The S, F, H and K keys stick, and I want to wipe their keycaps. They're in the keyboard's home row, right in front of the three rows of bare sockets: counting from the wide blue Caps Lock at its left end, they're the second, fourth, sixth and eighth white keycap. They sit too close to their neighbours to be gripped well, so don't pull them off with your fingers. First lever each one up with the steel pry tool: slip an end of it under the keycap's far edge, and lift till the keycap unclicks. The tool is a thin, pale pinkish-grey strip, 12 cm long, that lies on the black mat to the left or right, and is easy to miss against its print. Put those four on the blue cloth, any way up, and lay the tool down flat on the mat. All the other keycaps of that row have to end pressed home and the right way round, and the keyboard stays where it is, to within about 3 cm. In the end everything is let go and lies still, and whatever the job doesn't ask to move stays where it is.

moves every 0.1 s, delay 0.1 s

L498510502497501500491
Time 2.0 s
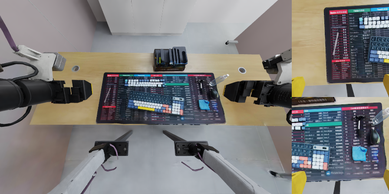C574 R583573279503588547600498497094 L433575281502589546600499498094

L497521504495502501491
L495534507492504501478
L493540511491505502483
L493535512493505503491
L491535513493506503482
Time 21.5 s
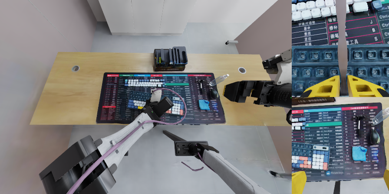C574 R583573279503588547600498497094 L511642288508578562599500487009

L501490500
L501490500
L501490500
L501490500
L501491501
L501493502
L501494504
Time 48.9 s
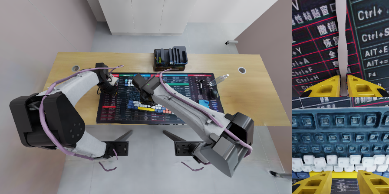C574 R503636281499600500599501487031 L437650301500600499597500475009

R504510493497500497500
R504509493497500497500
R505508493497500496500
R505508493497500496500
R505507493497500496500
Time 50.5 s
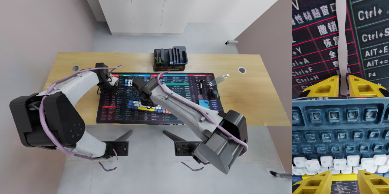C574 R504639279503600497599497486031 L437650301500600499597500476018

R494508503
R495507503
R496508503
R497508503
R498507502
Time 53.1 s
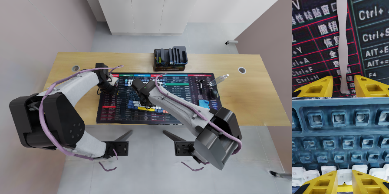C574 R503644280502600497599497486016 L437650301500600499597500476025

R500499500
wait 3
R500488500 L499490500
R500477500 L500481500
R510472500 L497470501
R521472500 L494463503
R534477499 L487461503
R544484499 L480463500
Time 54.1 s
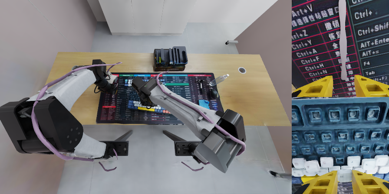C574 R505639279503600497599497486016 L437642302500600501597501476025

R544491499 L477469497
R542494500502498501490 L480473496497502499500
R540494502503497502490 L484477496497503499500
R537493504504497503490 L487479497498504499500
R538493506504497503490 L492486497498503499500
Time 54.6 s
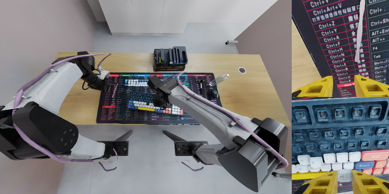C574 R523637277504600494599495484016 L429632302500600501598500478025

R539494505504496503490 L496492498499503500500
R537495504503496502490 L499495499
R539495503503496502490 L499495501
R539496504504496502490 L499495501
R538496503503496502490 L499495501
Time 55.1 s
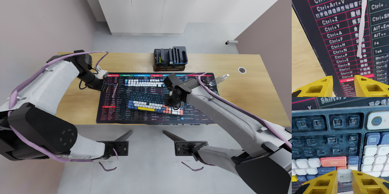C574 R540637277503600495599496484016 L428630301500600499597500477025

R539496503503496502490 L499495502
R540496503504496501490 L499496502
R538496501503496501490 L499498502
R539496501503495501490
R540496502503495501490
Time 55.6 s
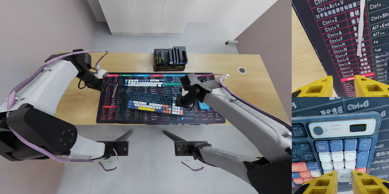C574 R556637277502600495599497483016 L428629301500600500597500475025

R539497501503495501490
R540497501503495501490
R541497501504495501490
R538497501504495500490
R539497501503495500490
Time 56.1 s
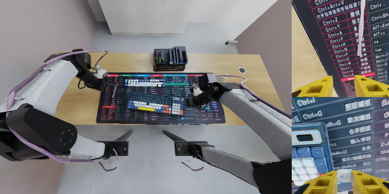C574 R573637276501600495598498483016 L427629302500600500597500475025

R540497502503494500490
R539497502503495500490
R541497503503495500490
R542497505503495500490
R541498506503495500490
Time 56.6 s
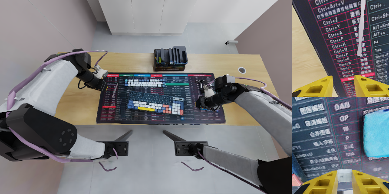C574 R590637274500600495599499483016 L427629302500600500597500475025

R540498506503495500490
R538498505503495500490
R528498506503495500490
R524502506502496500490
R520506505502496500490
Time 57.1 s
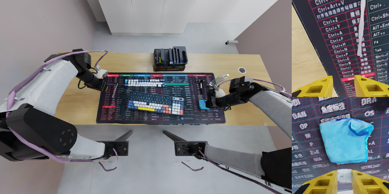C574 R603637274500600496599499484016 L427629302500600500597500475025

R521508505502497500490
R517505505503498500490
R511505507503498499490
R507506508504498499490
R506508507503498499490
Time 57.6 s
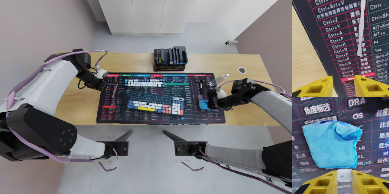C574 R608640274500600495599500486016 L427629302500600500597500475025

R505510505
R503512502
R502513500
R502511500
R502508501
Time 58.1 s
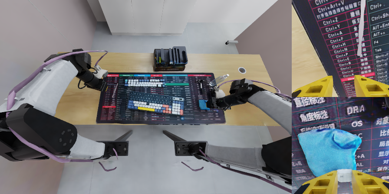C574 R608643275501600497599499487016 L427629302500600500597500475025

R502505501
R502504501
R501504500
R501504499
R501503499
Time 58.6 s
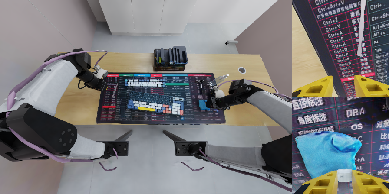C574 R609644276501600498599499487016 L427629302500600500597500475025

R501502499
hold
hold
hold
hold
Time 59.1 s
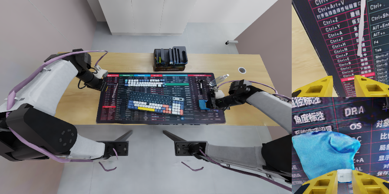C574 R609645275501600498599499488016 L427629302500600500597500475025

R499500500500500501514
R499500500500500501509
R499500500500500501506
hold
hold
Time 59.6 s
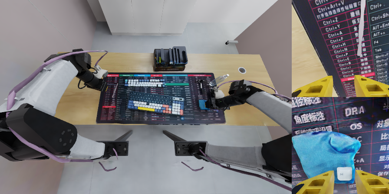C574 R609645275500600498599499488025 L427629302500600500597500475025

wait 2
R500488500
R500476500
R491469502501500500505
R484465504502500499505
R469471503
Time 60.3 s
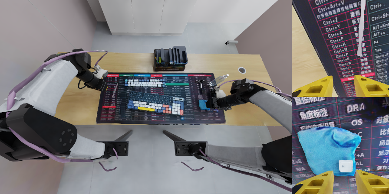C574 R608642275499600496599500488028 L427629302500600500597500475025

R458479504
R457487503
R456493499501504500500
R457494499501505500500
R458494500501505499500
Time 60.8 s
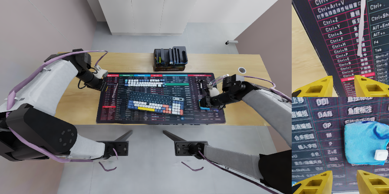C574 R591637276500600496600500492029 L427629302500600500597500475025

R458493502502505499500
R457493501502506499500
R459493501502506499500
R459493501502506499500
R458494500502506499500
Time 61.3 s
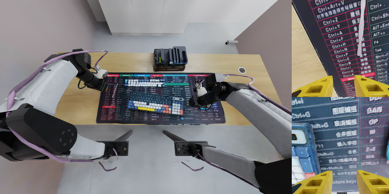C574 R576636277500600496600499492029 L427629302500600500597500475025

R460494500502506499500
R459494500502506499500
R458493501502506499500
R459493502502505500500
R458493505503505500500
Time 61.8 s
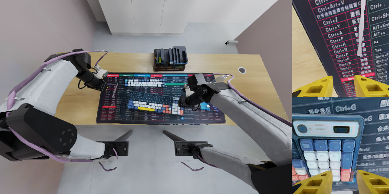C574 R559636276501600496600499492029 L427629302500600500597500475025

R458494507503506500500
R459495506502506499500
R458495506502506499500
R457495506502505499500
R458494505502505500500
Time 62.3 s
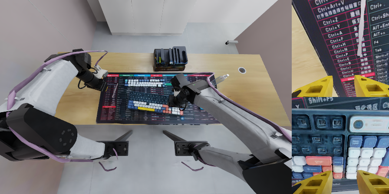C574 R542636277501600496600498491029 L427629302500600500597500475025

R458494504502505500500
R457494504502505500500
R458495504502505499500
R457495503502505499500
R460495503502505499500
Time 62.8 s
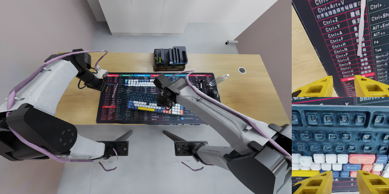C574 R525636278501600497600499491029 L427629302500600500597500475025

R464495502502504499500
R473496502501504499500
R484502501501504499500
R491508501501504499500
R493510501502503499500
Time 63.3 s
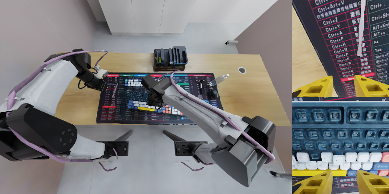C574 R514637278502600496599498489029 L427629302500600500597500475025

R492511501
R493508501
R495508501
R496508501
R497509500
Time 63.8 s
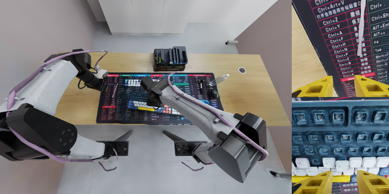C574 R513640279501600496599498488029 L427629302500600500597500475025

R497510500
R497510501
R496507501
R496505501
R497502501
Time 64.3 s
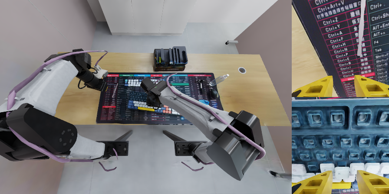C574 R513643279501600496599498488029 L427629302500600500597500475025

R497502500
R498502499
R498502499
hold
hold
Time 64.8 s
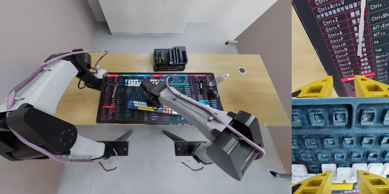C574 R512643278501600497599498488029 L427629302500600500597500475025

hold
hold
hold
hold
hold
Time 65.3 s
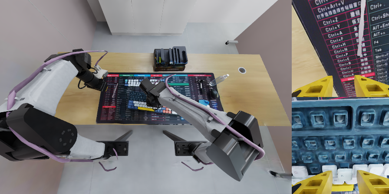C574 R512643279502600498599498487029 L427629302500600500597500475025

hold
R500500500499500500480
R500500500499500500480
R499499500499500500489
R499499500500500500494
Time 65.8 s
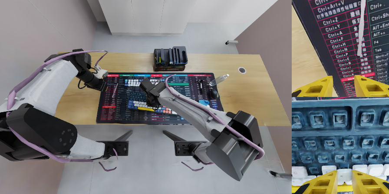C574 R512643279502600498599498487016 L427629302500600500597500475026

R499499500500500500494
R499499500500500500494
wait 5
R500487500
R500477500
R511473501
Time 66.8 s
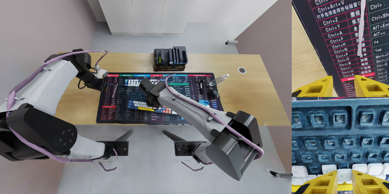C574 R512642279503600498599497487016 L427629302500600500597500475026

R522474501
R537480500
R547485501
R548492500
R546495501501497501490
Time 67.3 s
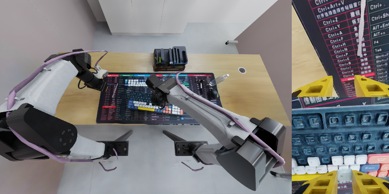C574 R521636279503600497599496484016 L427629302500600500597500475026

R544496502501496502490
R541495504502496503490
R541495505503496503490
R541495505504495503490
R539496504504495503490
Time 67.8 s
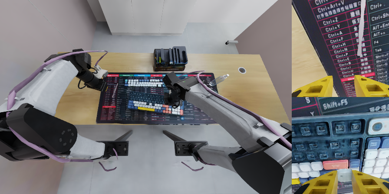C574 R539636279504600494599495484016 L427629302500600500597500475026

R540496504504495502490
R541497504504495502490
R540497504504496502490
R542497504504496502490
R542497504504495502490
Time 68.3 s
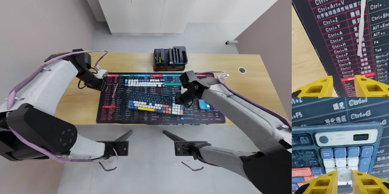C574 R556637280502600494599497483016 L427629302500600500597500475026

R540497503504495502490
R541497502503495501490
R541497502504494501490
R540497502504495501490
R541497503504495501490
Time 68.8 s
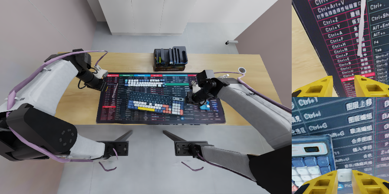C574 R572637281501600494599498483016 L427629302500600500597500475026

R542497503503495501490
R540498504503495501490
R542498506503495500490
R543499505503494500490
R541499505503494500490
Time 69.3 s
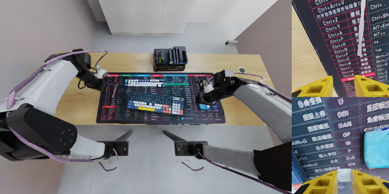C574 R588637281500600495599499483016 L427629302500600500597500475026

R542499505503495500490
R539499505502495500490
R529499504502495500490
R524503502502495500490
R520506501501496500490
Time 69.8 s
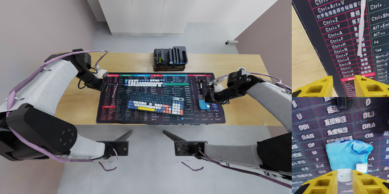C574 R603637282501600496599499484016 L427629302500600500597500475026

R522508502502497500490
R518506503503498500490
R512506504503498500490
R508507505503498499490
R506509504503498500490
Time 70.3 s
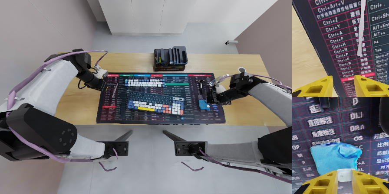C574 R608640281500600495599500486016 L427629302500600500597500475026

R506509503503498500490
R505510502503498500490
R504512500
R503513498
R503510497
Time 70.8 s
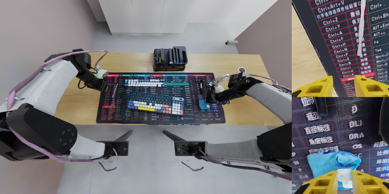C574 R609643283501600497599499487016 L427629302500600500597500475026

R503507498
R503504498
R503504498
R502504497
R502504497
